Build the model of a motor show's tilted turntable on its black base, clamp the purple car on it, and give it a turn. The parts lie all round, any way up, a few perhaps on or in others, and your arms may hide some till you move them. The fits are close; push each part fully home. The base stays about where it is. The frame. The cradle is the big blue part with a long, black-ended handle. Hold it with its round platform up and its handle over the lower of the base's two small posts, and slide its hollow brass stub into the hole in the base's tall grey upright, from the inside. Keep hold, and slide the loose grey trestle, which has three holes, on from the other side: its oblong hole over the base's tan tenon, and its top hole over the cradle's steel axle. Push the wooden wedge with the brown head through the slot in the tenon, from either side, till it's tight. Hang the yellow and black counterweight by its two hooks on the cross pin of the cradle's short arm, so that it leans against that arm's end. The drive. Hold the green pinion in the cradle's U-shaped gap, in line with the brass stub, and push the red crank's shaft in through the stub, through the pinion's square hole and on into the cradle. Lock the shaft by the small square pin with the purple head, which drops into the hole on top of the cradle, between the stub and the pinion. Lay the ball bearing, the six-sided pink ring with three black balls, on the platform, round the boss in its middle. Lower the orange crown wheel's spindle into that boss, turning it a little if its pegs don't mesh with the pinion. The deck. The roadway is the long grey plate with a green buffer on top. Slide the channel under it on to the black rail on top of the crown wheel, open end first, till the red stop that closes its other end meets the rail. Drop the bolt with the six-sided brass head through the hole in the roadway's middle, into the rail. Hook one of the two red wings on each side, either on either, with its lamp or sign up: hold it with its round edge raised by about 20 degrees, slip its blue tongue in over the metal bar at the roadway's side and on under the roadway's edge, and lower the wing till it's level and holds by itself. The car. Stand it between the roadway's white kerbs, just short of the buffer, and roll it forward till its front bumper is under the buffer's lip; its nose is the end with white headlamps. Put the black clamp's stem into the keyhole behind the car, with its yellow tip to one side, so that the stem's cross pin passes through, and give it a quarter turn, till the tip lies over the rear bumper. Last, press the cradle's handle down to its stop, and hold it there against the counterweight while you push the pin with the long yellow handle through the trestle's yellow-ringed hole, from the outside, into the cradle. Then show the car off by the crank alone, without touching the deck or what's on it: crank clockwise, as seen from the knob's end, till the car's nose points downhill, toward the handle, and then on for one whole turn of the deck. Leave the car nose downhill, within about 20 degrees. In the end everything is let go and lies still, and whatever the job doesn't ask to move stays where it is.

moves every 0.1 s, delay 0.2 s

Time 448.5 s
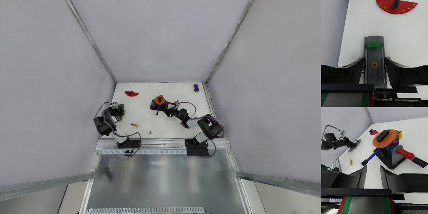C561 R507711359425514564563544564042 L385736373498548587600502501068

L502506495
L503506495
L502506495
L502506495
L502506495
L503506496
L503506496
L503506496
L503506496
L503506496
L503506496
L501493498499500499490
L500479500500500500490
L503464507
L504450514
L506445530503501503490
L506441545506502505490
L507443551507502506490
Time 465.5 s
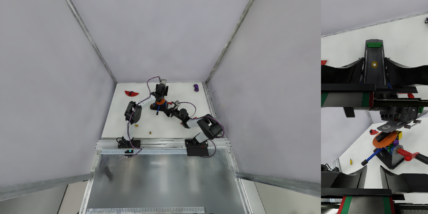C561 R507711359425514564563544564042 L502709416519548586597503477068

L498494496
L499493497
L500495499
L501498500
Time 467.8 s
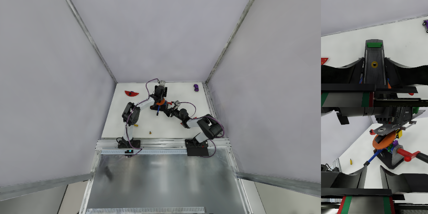C561 R507711359425514564563544564042 L500707412519544588598501479068

L496507477495502503490
L496510477494502504490
L496513477493502504490
L496515475492503506490
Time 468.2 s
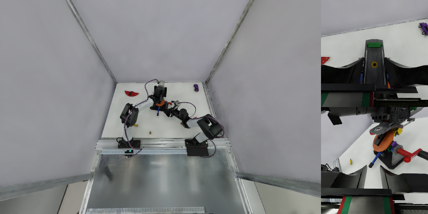C561 R507711359425514564563544564042 L499704409520541589598499479068

L496517473492503506490
L497515476492503506490
L496512484494502504490
L495513490494501504490
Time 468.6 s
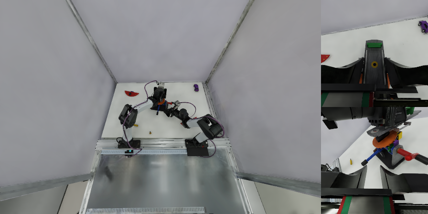C561 R507711359425514564563544564042 L499704404521542588597500477068

L495513491495501504490
L495513492495501504490
L495513492495501504490
L496513492495501504490
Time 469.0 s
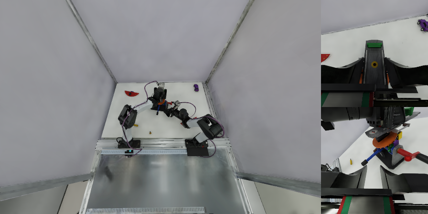C561 R507711359425514564563544564042 L499704404521542588597500477068

L496513493495501504490
L497513493495501504490
L497512494495501504490
L497512494495501503490
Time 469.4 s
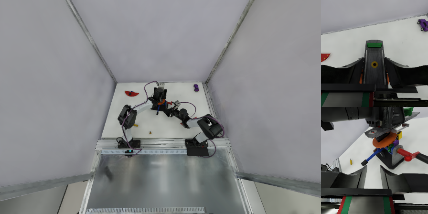C561 R507711359425514564563544564042 L498704403521543588597500477068

L498512495495501503490
L498512496496501503490
L499512496496501503490
L498511497496501503490
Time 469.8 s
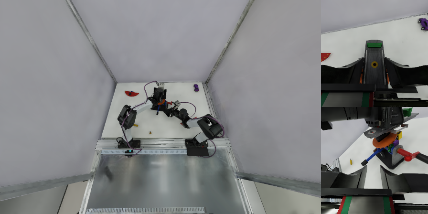C561 R507711359425514564563544564042 L498704403520543588597500477068

L499511497497500502490
L499510498497500502490
L498509498497500502490
L498509498497500502490
L498509498497500502490
L499509498497500502490
L499509498497500502490
L499509498497500502490
L498509498498500502490
L498509498498500502490
L498509498497500502490
L499501500499500501490
L499493502500499500490
L499489502
L499485502
L501481504502500498490
L502476506505501497490
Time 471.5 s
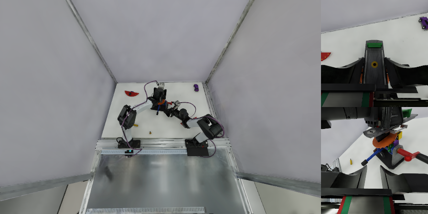C561 R507711359425514564563544564042 L498704402520545587597501477068

L504474510507502496490
L505471514510502495490
L506469517512503494490
L508469520513503494490
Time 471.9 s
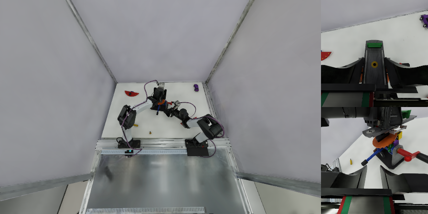C561 R507711359425514564563544564042 L498704402520547586597501477068

L509469522514504493490
L511469525516503492490
L511469527517503491490
L512469529518502490490
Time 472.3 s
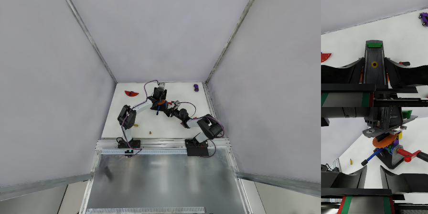C561 R507711359425514564563544564042 L498704402522547585596502473068

L511470530519502489490
L511470530519501489490
L510471529520501489490
L509472528520501489490
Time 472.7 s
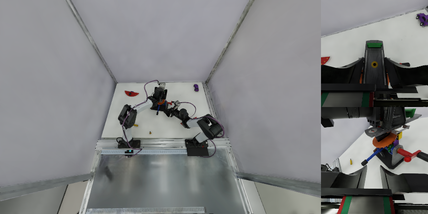C561 R507711359425514564563544564042 L500704404526545586595502470068

L508474526520501489490
L507476525520501489490
L505480522519500490490
L504481518517500491490
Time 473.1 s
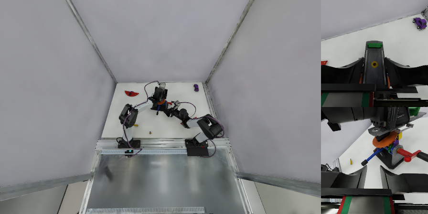C561 R507711359425514564563544564042 L502705406529539588595502468068

L503478517517500490490
L501478514515500491490
L501481512513499492490
L500483510512499493490
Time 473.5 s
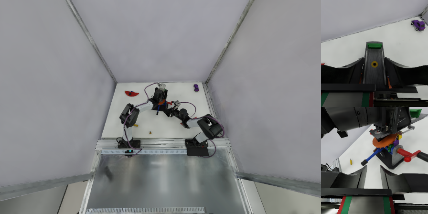C561 R507711359425514564563544564042 L502707407531533589594501467068

L499485509511499494490
L499485509510499494490
L499485509509499495490
L499485509508499496490
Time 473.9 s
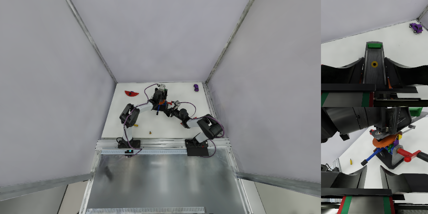C561 R507711359425514564563544564042 L502707407532529590594500467068

L499485509508499496490
L499485509508499496490
L499485509508499496490
L499485509508499496490
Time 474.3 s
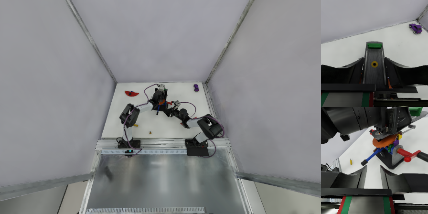C561 R507711359425514564563544564042 L502706407532529590594500467068

L499486509507499496490
L500486509507499496490
L500486508506499496490
L501486507506499496490
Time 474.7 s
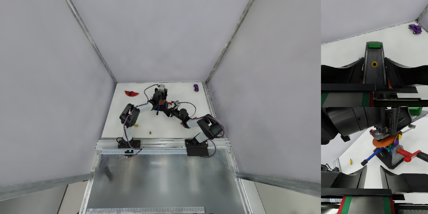C561 R507711359425514564563544564042 L502706408532527591594500467068

L502487505505499496490
L503487503504500497490
L503487503503500497490
L502488502503500497490
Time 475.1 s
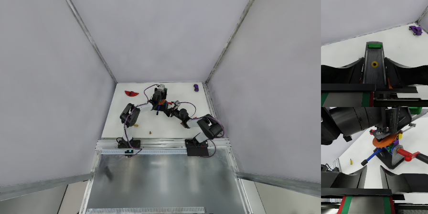C561 R507711359425514564563544564042 L502706409532525591594500467068

L502488502503500497490
L502488502503500497490
L502489502503500498490
L502489502502500498490
L502490501
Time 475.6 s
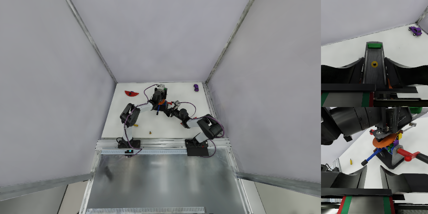C561 R507711359425514564563544564042 L502706409532524592594500467068

L502491501
L502491501
L502491501
L502492501
L502492501
L502492501
L502492501
L502492501
L501492501
L501493501
L500495500
L500496500
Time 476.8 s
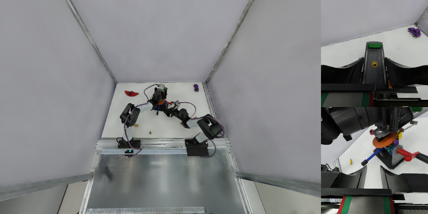C561 R507711359425514564563544564042 L502705409532523592594499467068

L500497500
L500497500
L500497500
L500498500
L500498499
L500498499
L500498500
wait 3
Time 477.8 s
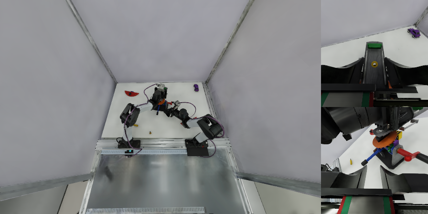C561 R507711359425514564563544564042 L502704410532523592594499467068

hold
L499500500502499499490
L498501500504498498490
L496499500507496496490
L494500500509494495490
L492508498506494498490
L494515496503496500490
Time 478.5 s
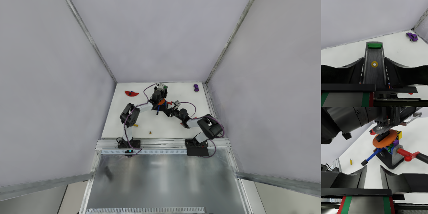C561 R507711359425514564563544564042 L502700411532516593595497468068

L497519495
L498523494498499503490
L499526493496500504490
L499528493495500504490
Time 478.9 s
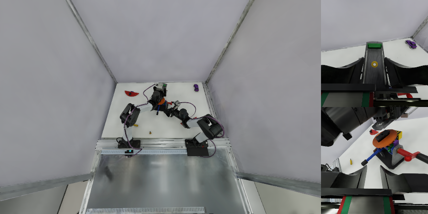C561 R507711359425514564563544564042 L501696412528508596596495472068

L500527494495500504490
L500520496497500503490
L500514499498500503490
L500512500
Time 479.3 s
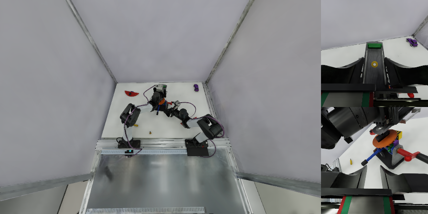C561 R507711359425514564563544564042 L501699410528510596596496472068

L499509501
L500506501
L500502501
hold
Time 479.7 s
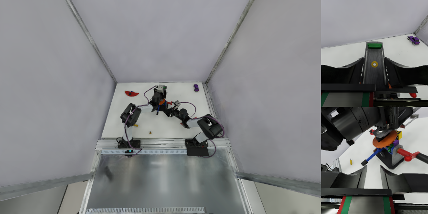C561 R507711359425514564563544564042 L501702410528512595596497472068

hold
hold
hold
L500501498
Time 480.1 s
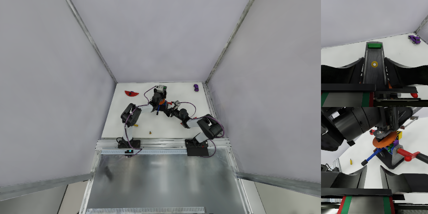C561 R507711359425514564563544564042 L501703410528512595596498472068

L500502496500501499490
L499505495
L499506494
L499503493
L500499492
L500499493
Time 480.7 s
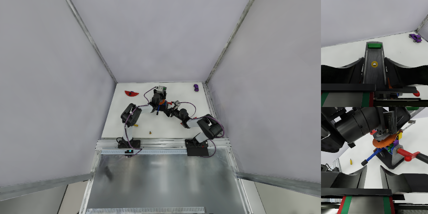C561 R507711359425514564563544564042 L500705409528513595596498472068

L501499494
L501500494
L501500494
L501500494
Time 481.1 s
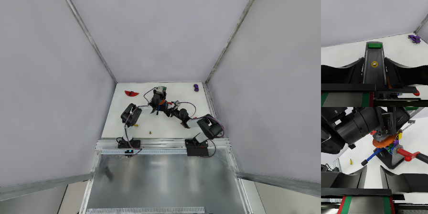C561 R507711359425514564563544564042 L500705409528511595596497472068

L500500495
L500500495
L499500496
L500501497
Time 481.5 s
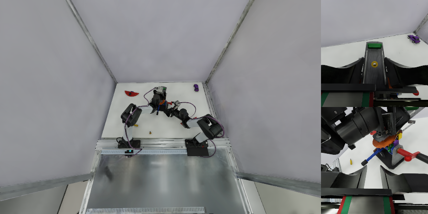C561 R507711359425514564563544564042 L500705408528510595596497472068

L499501498
hold
hold
hold
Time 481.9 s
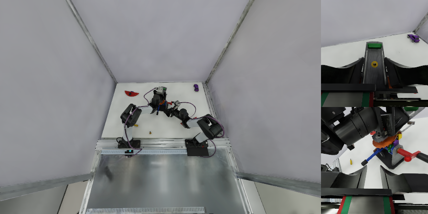C561 R507711359425514564563544564042 L500705407529511595596497472068

hold
hold
L501499501500502500490
L503499500501503500490
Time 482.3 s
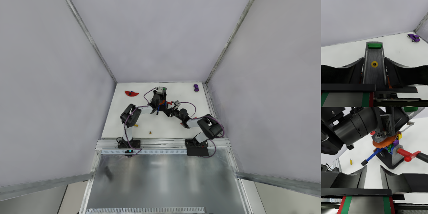C561 R507711359425514564563544564042 L500705407529512595596497471068

L504500499500506500490
L505499499500508500490
L505499499500507500490
L504499499501505500490
L502500500501503500490
hold
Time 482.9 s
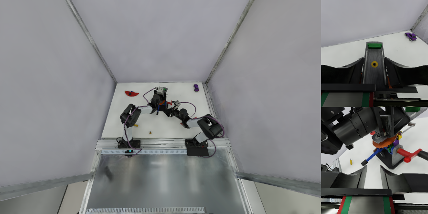C561 R507711359425514564563544564042 L502705406533512593594497467068

hold
hold
hold
hold
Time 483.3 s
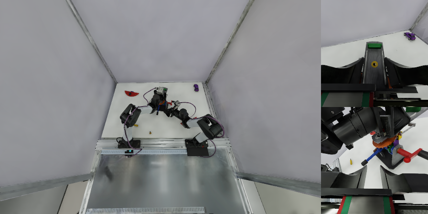C561 R507711359425514564563544564042 L502705406534512593594497466068

hold
hold
hold
L499500502
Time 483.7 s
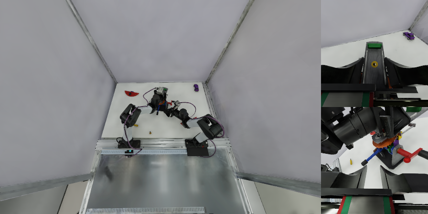C561 R507711359425514564563544564042 L502705406536512593593497464068

L500500501500501500490
L500500500499502500490
L502500499499505500490
L504499498500508501490
L504500497500510501490
L505499496500511501490
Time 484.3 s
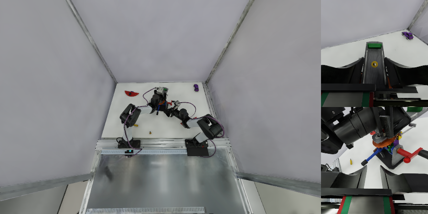C561 R507711359425514564563544564042 L503705406539512591592497461068

L503499496500508501490
L501499496500505501490
L500499496
L499499495
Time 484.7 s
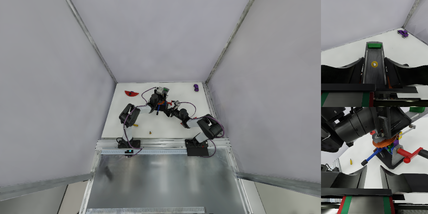C561 R507711359425514564563544564042 L504705405547512588588497453068

L499500495
L498500494
L499500496
L499500497
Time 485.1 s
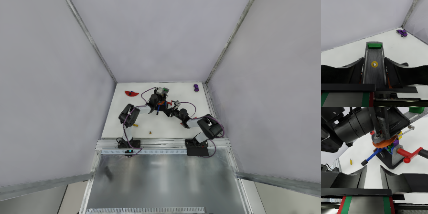C561 R507711359425514564563544564042 L504705404548512587588497452068

L500500498
L500500498
L500499498
L500500498
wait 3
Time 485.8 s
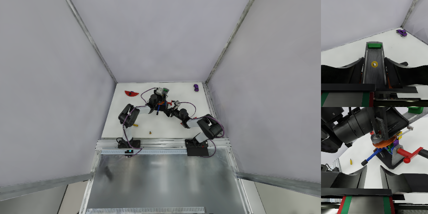C561 R507711359425514564563544564042 L503705404548512587588497452068

L498500497
L496500495500501500490
L495500493
L494500491
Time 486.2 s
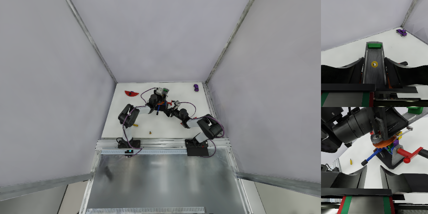C561 R507711359425514564563544564042 L503705403548512587587497452068

L495500491501502500490
L495500491
L496500492
L495499492
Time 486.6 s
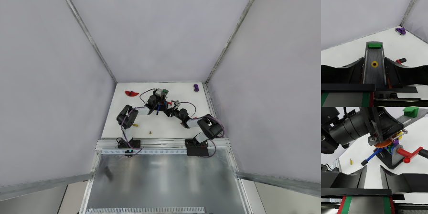C561 R507711359425514564563544564042 L502705400550513586587497450068

L495500492501501499490
L495500492
L495500492
L495500492501501499490
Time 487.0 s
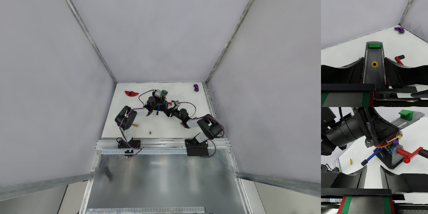C561 R507711359425514564563544564042 L500705397551513585586497449068

L497500495
L498500496
L498500496
L498500496501501499490
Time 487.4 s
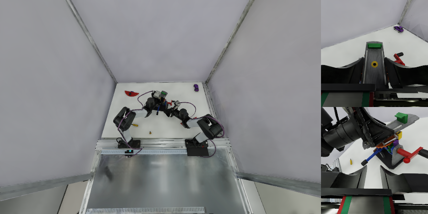C561 R507711359425514564563544564042 L498705394551513585586497448068

L497500494
L497500494
L497500495
L499500498
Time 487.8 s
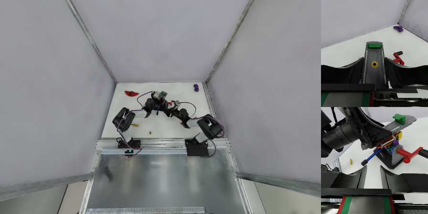C561 R507711359425514564563544564042 L497705392552513585585497448068

hold
hold
hold
R508496501497504500500 L500500500
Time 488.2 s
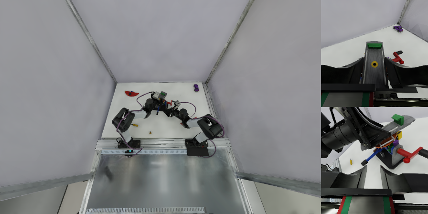C561 R507711359425514564563544564042 L497704391552512585585498448068

R516493502494509501500 L501500501
R528487501489515502500
R538485501486520502500
R547491498482522501500 L501500501500501500520
R551501495479523500500 L501500501500501500520
